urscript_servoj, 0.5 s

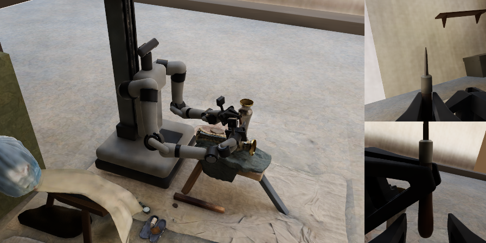R joints -20 28 -13 -88 42 -13 -78, 572 -55 460, 2 98 20, 98 -6 21, 34. L joints 7 6 -30 -122 -13 -3 -2, 559 -54 498, 77 -47 43, -42 -88 -20, 8. Torso joints 28. Base. Camera 798 -1384 1372, -31 76 -56, 93 38 0
servoj([-0.3451, 0.4836, -0.2273, -1.5287, 0.7347, -0.2210, -1.3580]) # right
rq_move(158) # right
servoj([0.1298, 0.1103, -0.5184, -2.1363, -0.2251, -0.0575, -0.0324]) # left
rq_move(231) # left
set_torso([0.028])
set_base([0.000, 0.000, 0.0000])

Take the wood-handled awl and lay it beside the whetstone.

servoj([-0.3361, 0.5003, -0.1951, -1.5168, 0.7600, -0.2338, -1.4072]) # right
rq_move(154) # right
servoj([0.1739, 0.2175, -0.3588, -2.2525, -0.0865, -0.0477, -0.1365]) # left
rq_move(255) # left
set_base([0.000, 0.000, -0.0002])
